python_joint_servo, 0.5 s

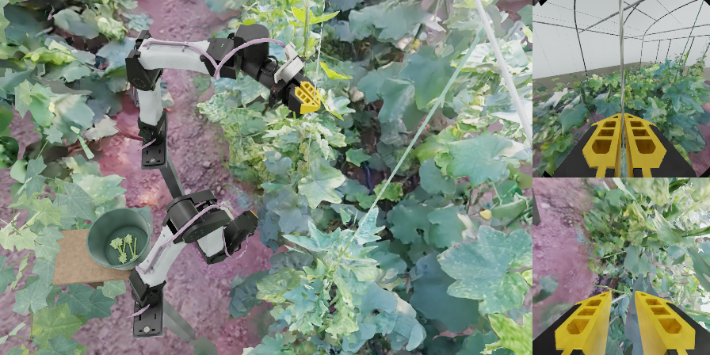R joints 30 128 30 55 -25 -84, 287 -15 658, 36 69 -63, 67 28 69, 30. L joints -21 101 114 -14 23 0, 462 9 1225, 71 -70 -2, -70 -71 1, 3. Camera 324 -575 2046, 2 45 -89, 100 -8 -2
right.servo_j([0.525, 2.238, 0.526, 0.951, -0.433, -1.468])
right.gripper.move(0.030)
left.servo_j([-0.374, 1.759, 1.986, -0.243, 0.410, -0.004])
left.gripper.move(0.003)

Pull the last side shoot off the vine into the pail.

right.servo_j([0.277, 2.392, 0.554, 1.258, -0.582, -1.849])
right.gripper.move(0.031)
left.gripper.move(0.000)
